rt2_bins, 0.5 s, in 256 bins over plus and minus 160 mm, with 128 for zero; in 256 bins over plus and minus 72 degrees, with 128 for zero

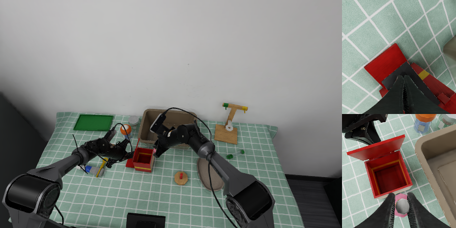R 342 31 197, 24 54 -81, 92 -39 1, 15. L 342 184 79, 34 -26 -90, 74 -52 43, 0. Camera -58 -51 872, 65 4 -76, 7 -100 1

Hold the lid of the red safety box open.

0 132 159 120 129 127 130 255 128 128 128 128 128 128 255
